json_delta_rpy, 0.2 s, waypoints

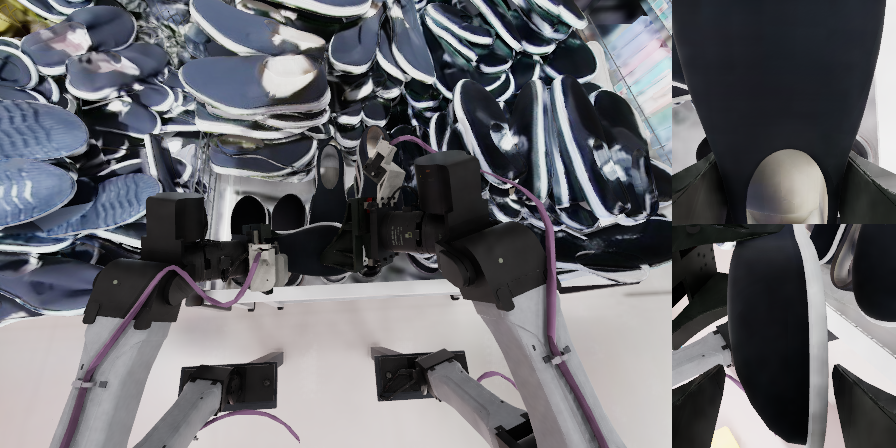R 227 -27 321, 25 79 -56, 34 -61 -72, 66. L 250 77 254, 20 -83 -52, -93 0 -36, 56. Camera 109 -5 764, 35 -4 -94, -5 -100 3

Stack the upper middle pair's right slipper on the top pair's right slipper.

{"right": {"position": {"x": 1.6, "y": 2.1, "z": -1.9}, "rotation": {"roll": -0.5, "pitch": 0.1, "yaw": -0.5}, "grip": 0.31}, "left": {"position": {"x": -1.1, "y": -0.1, "z": 3.9}, "rotation": {"roll": -0.3, "pitch": -1.0, "yaw": -0.2}, "grip": 0.49}}
